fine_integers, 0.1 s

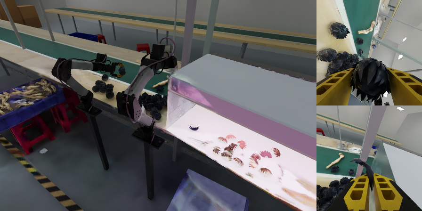R 287 -290 416, 96 -12 -25, -4 -95 32, 6. L 327 191 217, 74 -58 -35, 51 15 85, 62. Camera -605 -729 825, 68 42 -60, 53 -85 0
28740,-29005,41573,22652,2400,17214,582,32722,19104,21684,15099,12132,3082,6205

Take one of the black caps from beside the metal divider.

31795,-24159,38716,22368,4995,17577,198,32281,18862,21644,15071,11877,2879,5084
